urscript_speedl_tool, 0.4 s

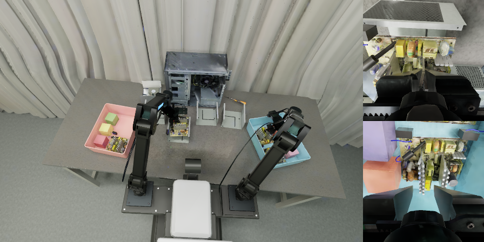R 552 1046 562, -7 96 27, -96 0 -27, 34. L -21 1027 612, 47 88 -5, 4 4 100, 3. Camera 1146, 0 86 51, 100 0 0

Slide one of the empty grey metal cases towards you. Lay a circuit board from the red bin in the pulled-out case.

speedl(in_tool([0.000, 0.000, 0.000, 0.00, 0.00, 0.00]), a=5) # right
rq_move(151) # right
speedl(in_tool([0.052, 0.002, 0.081, -0.01, 0.24, -0.02]), a=5) # left
rq_move(255) # left
